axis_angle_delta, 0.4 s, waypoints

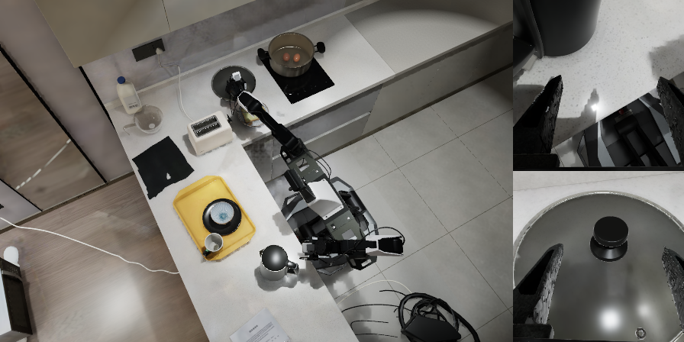R 89 -842 88, -19 -92 -34, -98 21 -1, 76. L 245 218 117, 59 -46 -66, -44 -87 21, 73. Camera 661 593 1967, -20 -40 -89, -89 45 0

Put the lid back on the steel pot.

right position: -1.2 -5.9 -3.6; rotation: 0.89 -0.04 -0.46 0.3; gripper: 7.6
left position: 0.0 0.0 0.0; rotation: -0.78 0.42 -0.46 0.1
